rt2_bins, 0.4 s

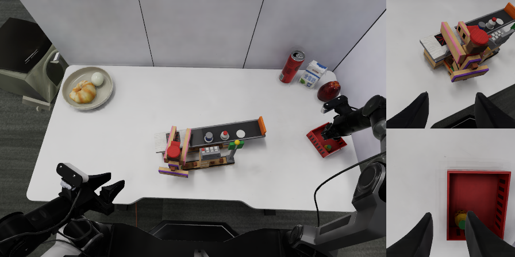R 346 -436 117, 16 7 -98, 51 -86 2, 27. L 122 212 261, 60 -48 -64, -43 -87 25, 40. Camera 2 0 859, 42 3 -91, 4 -100 -1

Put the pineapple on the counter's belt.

0 118 114 118 129 129 131 188 128 128 128 128 128 128 153
